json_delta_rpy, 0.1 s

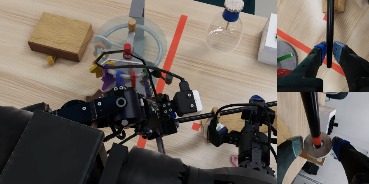R 331 -222 108, 94 4 -34, 33 17 93, 43. L 238 -62 117, 37 -42 -83, -86 -49 -14, 10. Camera -49 -77 800, 43 14 -89, 31 -95 0

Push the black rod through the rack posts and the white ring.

{"right": {"grip": 0.00}, "left": {"position": {"x": 1.6, "y": -2.6, "z": 0.1}, "grip": 0.00}}
